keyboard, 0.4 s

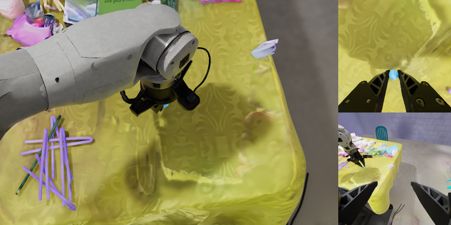R 404 522 197, -38 60 71, 88 0 47, 82. L -14 763 322, 0 100 0, -68 0 -73, 19. Camera 792, 0 93 37, 100 0 0

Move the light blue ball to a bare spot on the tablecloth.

L> f11 z15
